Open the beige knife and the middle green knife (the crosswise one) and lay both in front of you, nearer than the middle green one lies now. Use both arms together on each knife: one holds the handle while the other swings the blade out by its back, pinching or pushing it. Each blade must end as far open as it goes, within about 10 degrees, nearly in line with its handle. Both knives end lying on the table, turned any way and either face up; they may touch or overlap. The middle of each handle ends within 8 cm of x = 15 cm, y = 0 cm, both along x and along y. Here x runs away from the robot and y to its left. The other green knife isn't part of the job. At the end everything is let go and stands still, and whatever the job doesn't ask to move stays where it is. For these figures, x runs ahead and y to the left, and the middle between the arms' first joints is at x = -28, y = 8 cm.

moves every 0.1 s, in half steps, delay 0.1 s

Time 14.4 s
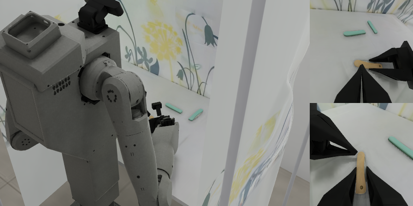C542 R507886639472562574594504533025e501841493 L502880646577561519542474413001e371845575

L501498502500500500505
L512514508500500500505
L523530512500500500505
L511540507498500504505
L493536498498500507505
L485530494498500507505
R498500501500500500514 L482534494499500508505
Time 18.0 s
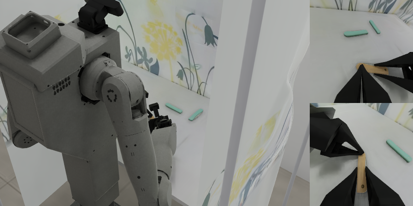C542 R507886639477560577594494533021e501840491 L505884649578560519542474413001e372846579

R503520495492502509517 L473550489496500514505
R504518492494502505517 L474550487496500514505
R508518488493502503527 L474550487496500514505
R513518482493502503519 L474550487496500514505
R519516479494502502521 L474550487496500514505
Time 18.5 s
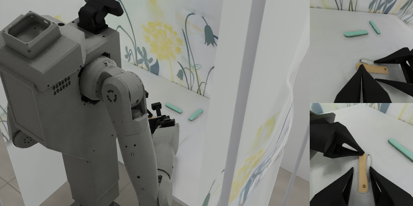C542 R507885639471559575594502535045e502841492 L505884649578559520542474413001e372846579

R521516475494502502513 L474550487495500517505
R515492480494502502508 L474550487495500517505
R507468489494502499500 L473550489496500514505
R505472503497502497460 L473550489496500514505
R510484515502500496460 L473550489496500514505
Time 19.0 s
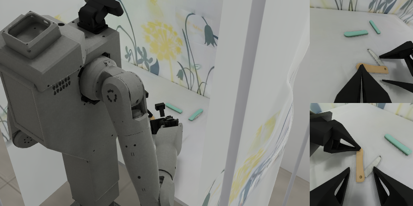C542 R510883636471562573594505533054e503840490 L505884649578560519542474413001e372846579

R514498517502500496460 L474550487496500514505
R513502510500500497478 L474548487496500514505
R510496512502500496495 L473550486496500514505
R507498512 L474550487496500514505
R510500512502502496500 L474550487496500514505
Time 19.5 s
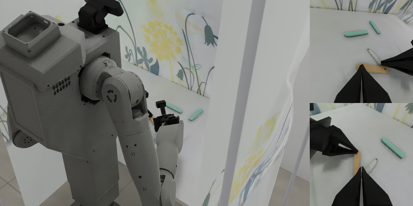C542 R512882638473562574594502533002e505840491 L505884649578560519542474413001e372846579

R511500514 L474550487496500514505
R507498512 L473550489496500514505
R505498509 L473550489496500514505
R502498506 L473550486496500514505
L473550486496500514505
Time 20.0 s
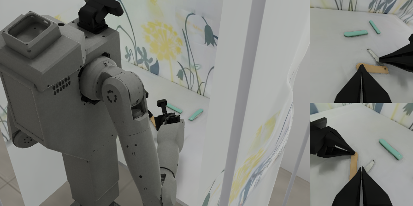C542 R514882639474562574595501533002e505841493 L505884649578559519541474413001e372846579

L474550487497500515505
L474550487497500515505
L473550489496500514505
L473550489496500514505
L473550489496500514505
R508504504 L473550486494500515505
R515506509 L473550486494500515505
R515512509 L474550487496500514505
R511516507 L473550486496500514505
R504526499 L474550487494500515505
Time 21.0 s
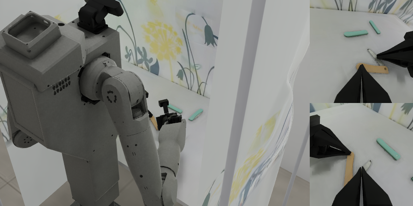C542 R516884641475562574595500532002e506841495 L505884649578559519541474413001e371846579

R502532496 L474550487494500515505
R501524494 L473550486496500514505
R504522492 L473550486496500514505
R516522487495504497500 L474550487496500514505
R523520484495508497500 L473550486494500515505
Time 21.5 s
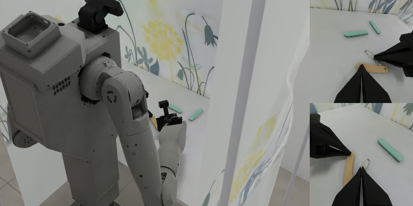C542 R515885642472559576594501534002e505841495 L505884649578559519541474413001e372846579

R528518477495512497500 L474550487495500517505
R531518472495514497500 L473550486497500515505
R524518466496514498500 L472550487496500514505
R518518462494514499500 L473550489496500514505
R510518456496514501500 L472550487496500514505
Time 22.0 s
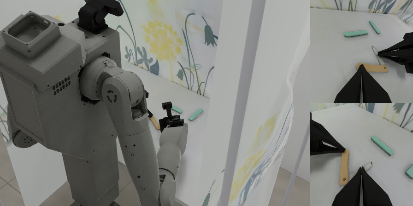C542 R521885639480559578597499526002e503841492 L505884649578559519541474413001e372846579

R505518452496514501500 L473550486496500514505
R498518450494514502500 L473550486494500515505
R491518451494514502500 L473550486494500515505
R484518451494516502500 L473550486496500514505
R478516451494516502500 L473550486496500514505
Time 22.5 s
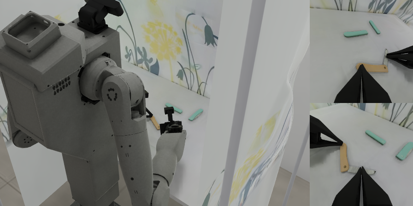C542 R523885630491559580599498512002e495838484 L505884649578559519541474413001e372846579

R469518455494514502500 L473550486494500515505
R465518459494512502500 L473550486494500515505
R461516467495512504500 L473550486496500514505
R456516471494512505500 L473550486496500514505
R456518477494510505500 L473550486494500515505
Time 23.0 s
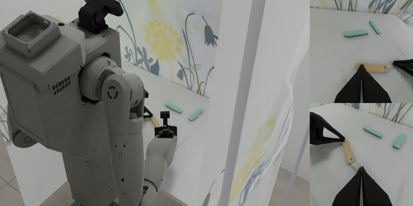C542 R520885624502559581600496500002e485836478 L505884649578559519541474413001e372846579

R454518481495508507500 L472550487494500515505
R454516488495506507500 L473550486496500514505
R454518491495506507500 L475550485496500514505
R463500496495502507500 L473550486494500515505
R469484500496498508505 L473550486494500515505
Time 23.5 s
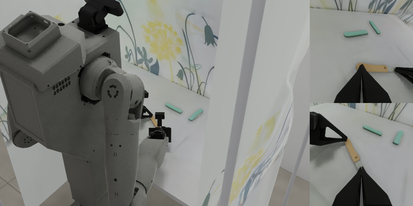C542 R514885623509560579600496491001e475835477 L505884649578559519541474413001e372846579

R477464498498496507505 L473550486494500515505
R496448498 L473550486494500515505
R502460499 L473550486494500515505
R500488497 L473550483494500515505
R498504494 L475550485496500514505
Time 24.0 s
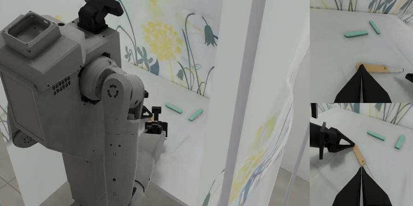C542 R510877624506560580600499493001e474835477 L505884649578559519541474413001e372846579

R498506494 L473550486494500515505
R498504494 L473550486494500515505
R499504496 L475550485496500514505
R499502496 L473550486494500515505
L473550486494500515505
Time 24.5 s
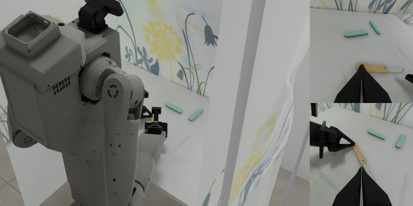C542 R510877623506561579600499493001e475835477 L505884649578559519541474413001e372846579

L473550486494500515505
L475550485494500515505
L473550486494500515505
R509496514500492500540 L488522489496500508505
R515494529500484500540 L502496493498500504505
R522494531499482498540 L508484494500500500505
R536484545502478496525 L507478497501500494505
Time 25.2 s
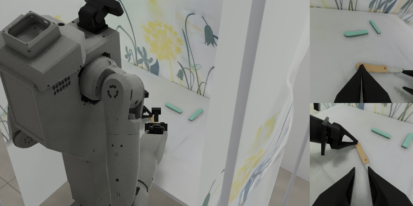C542 R510879624499562578600502501039e480836478 L505884649577561519542474413001e372846579

R534486552502472499513 L503470497501500489505
R543488560500468497505 L497466500503500487505
R548484566500466497500 L493466498501500486505
R549484571502462499500e625506579 L488470502503500487505
R548486569502462499500e618502582 L484474505504500489505
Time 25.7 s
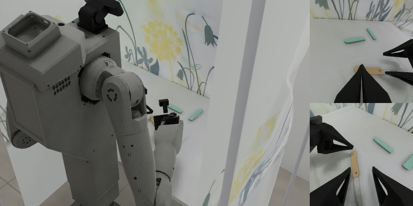C542 R516877635479563575597503525056e502839489 L505877650582553521540473413001e370845578

R542488556502472499500e591498568 L488486502502502493505
R544488557500472497500e585496570 L493498498499502498505
R536490545502480496500 L499502496498500501505
R532490546503478497500 L499500496500500500505
R525494537502482499500 L499500496500500500505e495500504
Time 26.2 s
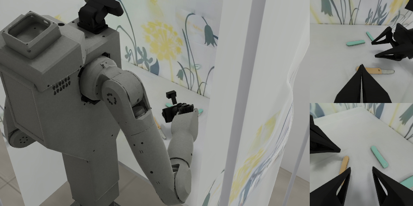C542 R524874648460562568587503549056e521839505 L504874651584549521539472412001e368845578

R527500540502480499500 L499500496499500498505
R524496532503484497500 L499500498500500500505
R529502539500480497500 L500500500500500500505
R522496534502484499500 L500500497500500500505
R530494543502484499500 L500500500500500500505
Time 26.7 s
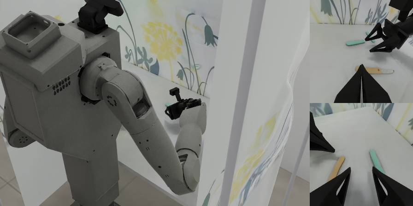C542 R527877653450562560579505561056e529838515 L504874650585549521538472412001e367845578

R527498540502482499500 L500500500500500500505
R520506538502482499500 L500500500500500500505
R514496533504488499500 L500500500500500500505
R511496527503490500500 L500500500500500500505
R506502521502490499500 L500500500500500500505
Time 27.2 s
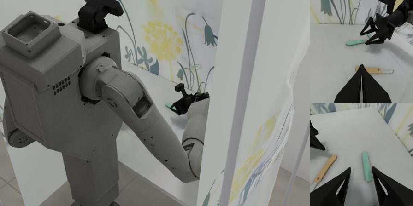C542 R533877660442562553570505571056e536835527 L503874650585549521538472412001e367845578

R506504521502490499500 L500500500500500500505
R505500519502490499500 L500502500500500500505
R509500521502492499500 L500500500500500500505
R508500519502492499500 L500500500500500500505
R505500516502494499500 L500500500500500500505
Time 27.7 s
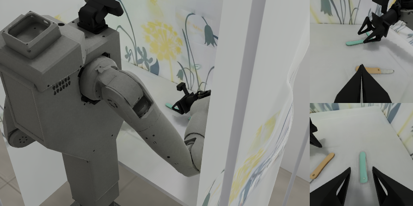C542 R534879663438562548565505576056e538834532 L503874650584549521538472412001e367845578

R500498513 L500500500500500500505
R499498508 L500500500500500500505
R497498505 L500500500500500500505
R497498505 L500500500500500500505
R497498505 L500500500500500500505
R497498505 L500500500500500500505
R498498504 L500500500500500500505
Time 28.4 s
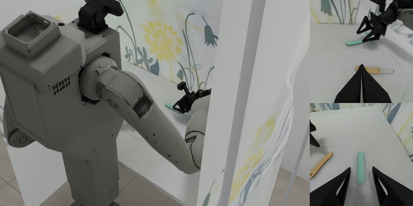C542 R535879664438562548563504577056e538834535 L503874650584549521538472412001e367845578

L500500500500500500505
L500500500500500500505
L500500500500500500505
R491512505 L500500500500500500505
R483524508 L500500500500500500505
R482522507 L500500500500500500505
R488520504501498502500 L500500500500500500505
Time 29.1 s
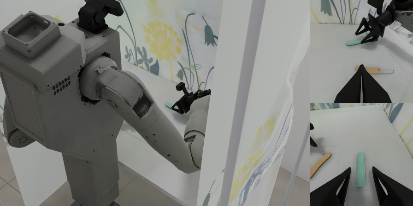C542 R533881665437562547563504578056e538835536 L503874650584549521538472412001e367845578

R497518503 L500500500500500500505
R500520500 L500500500500500500505
R498516501 L500500500500500500505
R497516503 L500500500500500500505
R497512503 L500500500500500500505
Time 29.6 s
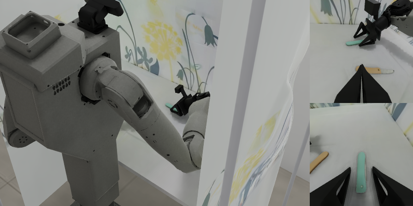C542 R532885666437562547562504578056e536835538 L503874650584549521538472412001e367845578

R498510501 L500500500500500500505
R500514500 L500500500500500500505
R500512500500502500462 L500500500500500500505
R501510502499502498462 L500500500500500500505
R504508502499502498474 L500500500500500500505
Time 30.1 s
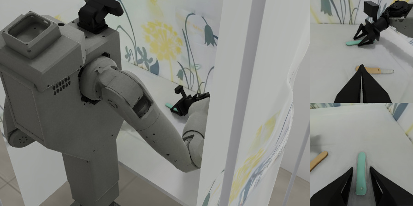C542 R531886666435561546561505579035e536836538 L503874650584549521538472412001e367845578

R505508503500504497494 L500500500500500500505
R504512502500504497494 L500500500500500500505
R504510502500504497494 L500500500500500500505
R507506505500504497504 L500500500500500500505
R507506505 L500500500500500500505
R507506505 L500500500500500500505
R507506505 L500500500500500500505
R507506505 L500500500500500500505
R508506504 L500500500500500500505
R507506505 L500500500500500500505
R505506503 L500500500500500500505
R503484497500508497500 L500500500500500500505
R500462490500512497500 L500500500500500500505
R484458467499520498500 L500500500500500500505
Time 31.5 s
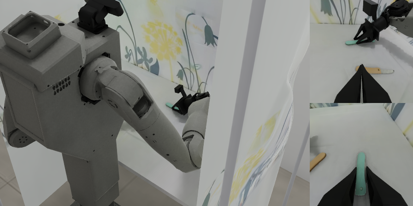C542 R531885667438562549564504577025e535836537 L503874650584549521538472412001e367845578

R487474464498516501500 L500500500500500500505
R479486452497520503500 L500500500500500500505
R483494463497516503500 L500500500500500500505
R469490455500516503500 L512502506498500504505
R477498462500514503500 L511502504498500504505
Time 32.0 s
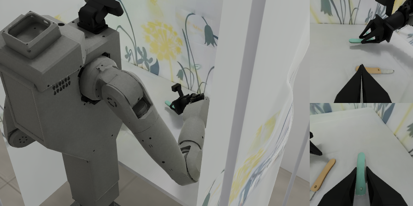C542 R528878660448562558576503565024e532838523 L503874650584550521539472412001e367845578

R480494457500520503500 L519500508500500503505
R479500461498516504500 L514498511501500502505
R479502468498508504500 L512498508500500500505
R477510465498514501500 L520504509498500504505
R487506474500514500500 L518506506498500504505
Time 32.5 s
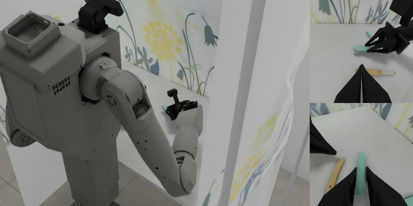C542 R524879652456562565584504554024e524839511 L506875651583552520539472412001e370846580

R481504467500516503500 L526502510498500504505
R474514462498516504500 L523502510499500506505
R477528465498518504500 L528506509499500506505
R478528476498516504500 L528508506501500504505
R483524485500514503500 L524510504499500506505
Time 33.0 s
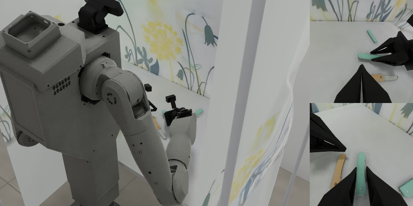C542 R523883646467563571592503540024e516840502 L511877652580556519540473413001e376848583

R487514490500510503500 L518508503498500504505e515506519
R492508493500506503500 L514504504500498503505e508504517
R495504497 L513504503500500503505
R497504497 L510510500500500503505
R500502500 L510512500500500503505
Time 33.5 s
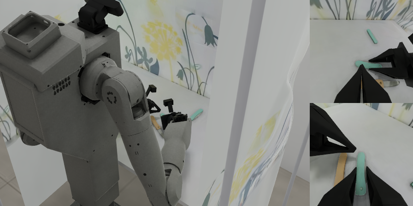C542 R520886644471562573594504534024e510842500 L515878652579559519541473413001e379849585

R500502500 L512512496498500504505
L510508500500500503505
L508502501501500502505
L504498502500500500505
L503500503500500500505
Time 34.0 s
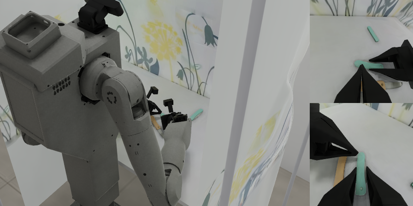C542 R520886645471562573594504534024e510842500 L516881651577561519542474413001e381849585

L503500503500500500505
L503498503500500500505
L501498502500500500505
L502500499500500500505
L500500500500500500505
L500500500500500500505
L509512505500500500505
L518524509500500500505
L505534506500500503505
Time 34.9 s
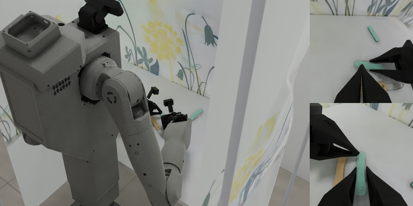C542 R521886645471562573594504534024e510842500 L517882652577561519542474413001e382849586

L490534500499500506505
L483530495498500507505
R497502500500500500514 L483532495499500508505
R497502500500500500508 L484536493498500510505
R499500498500500500505 L481540492498500510505e485500510
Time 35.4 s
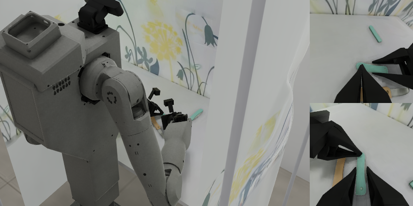C542 R521886645472562573594503534029e510842500 L518884653577561519542474413001e383849587

L478544492496500511505e483500511
L474548493497500513505
L475548492497500513505
R500498500502500490500 L475548492497500513505
R500494500508500481500 L475548492497500513505
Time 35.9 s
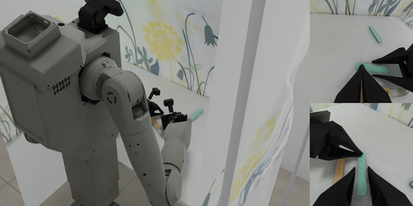C542 R521886645472562573594503534032e510842500 L518884653577560519542474413001e382850588

R502494499508502475500 L475548492497500513505
R496494495508500475500 L475548492497500513505
R497496497506500485500 L475546492497500513505
R500496497 L475548492497500513505e486498509
L475548492497500513505e486498509
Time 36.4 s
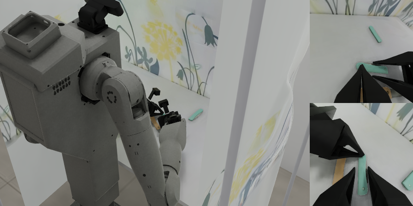C542 R520885644482561577593486533032e509841497 L518884653577560519542474413001e382850589

R503498500 L475548492497500513505
L475548492496500514505
L475548492496500514505
L475548492497500513505
L475548492497500513505
R504500502 L475548492497500513505
R507500502 L475546492497500513505
R505500503500500500489 L475546492497500513505
R501500502498500501489 L475548492497500513505
R501500502500500500493 L475548492497500513505
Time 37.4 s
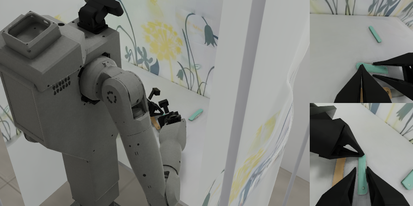C542 R520885644482561577593485533025e509841496 L518884653578560519542474413001e381850590

L475548492497500513505
L475548492496500514505
L475548492496500514505
R502514499496500511500 L474548490497500513505
R502530496492500519500 L474548490497500513505
R501528494491498520500 L475548492497500513505
R502522496491500515500 L475548492497500513505
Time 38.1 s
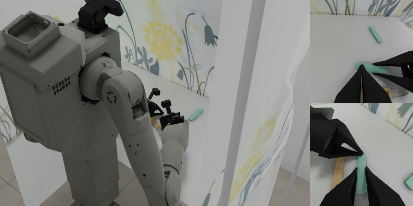C542 R521885644475560576594496535021e510841497 L519884653578560519542474413001e381850590

R505520493492502509516 L474548490496500514505
R508516494495504504516 L474548490496500514505
R508516488495502504527 L474548490496500514505
R510516484494502505520 L474548490496500514505
R515516477493502503521 L474548490496500514505
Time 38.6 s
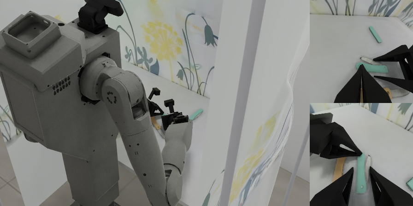C542 R522885644470559575594503535050e511841498 L519884654578560519542474413001e381850590

R518516475494504502513 L474548490496500514505
R514492479493502501508 L474548490496500514505
R506468488494502499500 L474548490496500514505
R508472504497500497460 L474548490496500514505
R509486514502500496460 L474548490496500514505
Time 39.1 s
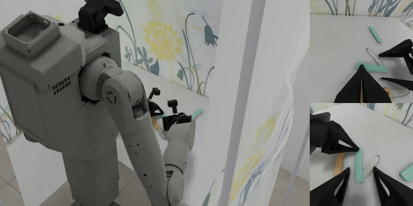C542 R525883641472562573594504533055e512840497 L519884654578560519542474413001e381850590

R513496516502500496460 L474548490496500514505
R510500510500500497478 L474548490496500514505
R509498514500500497495 L473548489496500514505
R509500514502500496500 L474548490496500514505
R510500515 L474548490496500514505
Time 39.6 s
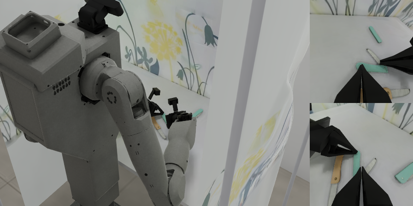C542 R526882643473562573594502533002e513840498 L519884654578560519542474413001e381850590

R509498514502500496500 L474548490496500514505
R509498514 L474548490496500514505
R505498509 L473548489496500514505
R501500504 L473548489496500514505
L473548489496500514505
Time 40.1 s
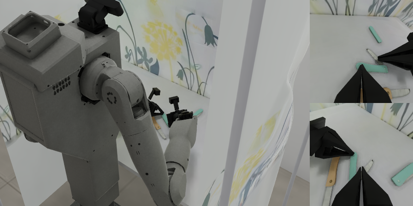C542 R528882645474562574594500533002e514840500 L519884654578560519542474413001e381850590

L474548490496500514505
L474548490496500514505
L473548489496500514505
L473548489496500514505
L474548490496500514505
R507504505 L474548490496500514505
R513506510 L473548489496500514505
R512512508500498500500 L473548489496500514505
R509514505 L474548490496500514505
R504522499 L474548490496500514505
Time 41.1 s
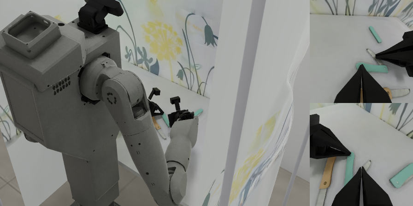C542 R530884646474562574594499534002e515841502 L519884654578560519542474413001e381850590

R502530496 L474548490496500514505
R500526497 L473548489496500514505
R503522495 L473548489496500514505
R517520489496506498500 L473548489496500514505
R524518486496510498500 L473548489496500514505
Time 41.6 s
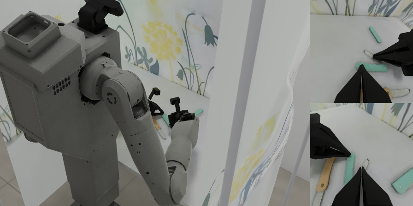C542 R529885647471560575593500536002e515841503 L519884654578560519542474413001e382850590

R528518480496512498500 L473548489496500514505
R528518475495514497500 L473548489496500514505
R525518467493514498500 L473548489496500514505
R520518461494514499500 L473548489496500514505
R513518456494514499500 L473548489496500514505
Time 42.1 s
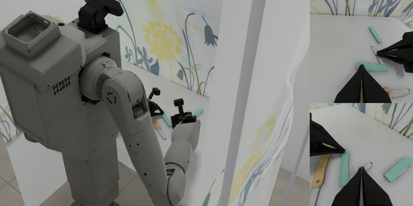C542 R535885645479559578596499527002e512841499 L519884654578560519542474413001e382850590

R508518452496514501500 L473548489496500514505
R501518450494514502500 L473548489496500514505
R493518449494516502500 L473548489496500514505
R487518452494516502500 L473548489496500514505
R478518454494514502500 L473548489496500514505
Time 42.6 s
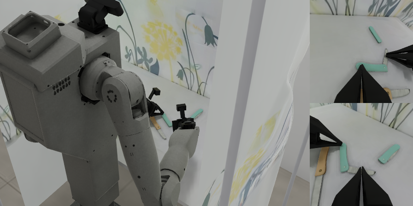C542 R537885635491559580599498513002e505839491 L519884654578560519542474413001e382850590

R470516457494514502500 L473548489496500514505
R465516459494514502500 L473548489496500514505
R460518466495512504500 L473548489496500514505
R456518471494510505500 L474548490496500514505
R455518480494510505500 L474548490496500514505
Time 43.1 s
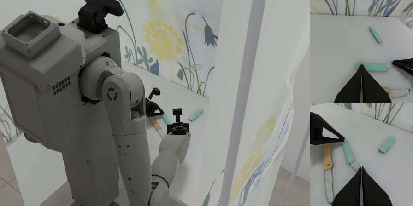C542 R534885629501559581600496501002e495839485 L519884654578560519542474413001e382850590

R453518484495508507500 L473548489496500514505
R453516489496506508500 L473548489496500514505
R453518489496506508500 L474546490496500514505
R461500496495502507500 L473548489496500514505
R466484499495498507500 L473548489496500514505
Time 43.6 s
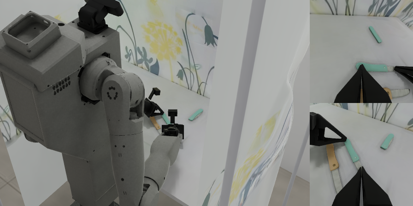C542 R529885628509559580600496492002e486839483 L519884654578560519542474413001e382850590

R477464500497496505500 L473548489496500514505
R498448501 L473548489496500514505
R504460502 L473548489496500514505
R502486499 L473548489496500514505
L473548489496500514505
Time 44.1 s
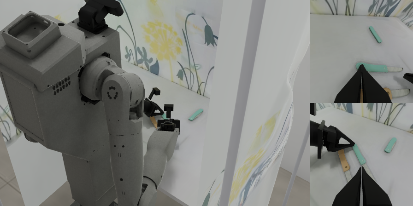C542 R524878628506561579600499494001e485839483 L519884654578560519542474413001e382850590

R499502496 L473548489496500514505
L473548489496500514505
L473548489496500514505
L473548489496500514505
L473548489496500514505
R514490489503508500540 L488520492498500507505
R531480478504516499540 L502494496500500503505
